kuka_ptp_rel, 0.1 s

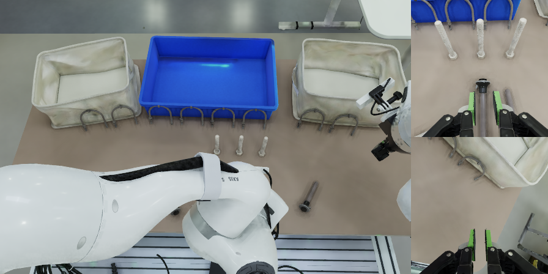R joints 29 -53 -16 -160 -40 119 3, 367 -409 190, 39 -23 -89, 47 -78 41, 16. L joints -42 8 -29 -132 75 130 -125, 315 -74 53, 76 -2 -65, -2 -100 0, 28. Camera -1 0 853, 49 3 -87, 2 -100 -2

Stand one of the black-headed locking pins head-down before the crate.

R: GRIP(17.0)
L: PTP_REL {A1 -0.19, A2 -0.24, A3 -0.12, A4 -0.37, A5 0.14, A6 -0.02, A7 -0.38}
L: GRIP(27.6)
